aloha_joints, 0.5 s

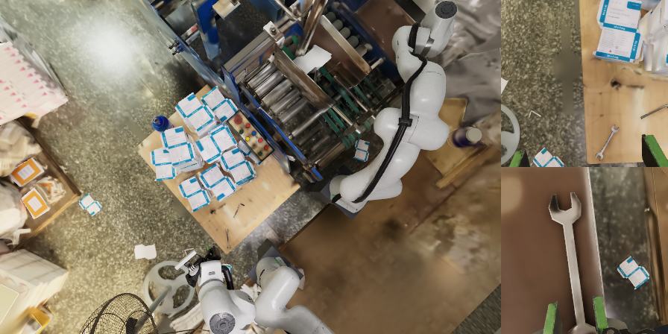R joints -42 24 -27 -94 -2 128 31, 256 -978 286, -11 -28 -95, -99 9 9, 30. L joints 6 -62 6 -155 2 121 13, 347 372 437, 47 1 -89, -3 -100 -3, 88. Camera 380 50 1466, 5 -6 -100, -74 -68 0
[0.100, -1.075, 0.104, -2.701, 0.033, 2.115, 0.218, 1.00, -0.740, 0.412, -0.478, -1.639, -0.042, 2.233, 0.534, 0.34]

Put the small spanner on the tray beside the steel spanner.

[0.104, -1.045, 0.129, -2.582, 0.043, 2.019, 0.244, 1.00, -0.632, 0.123, -0.466, -1.746, -0.164, 2.093, 0.458, 0.34]
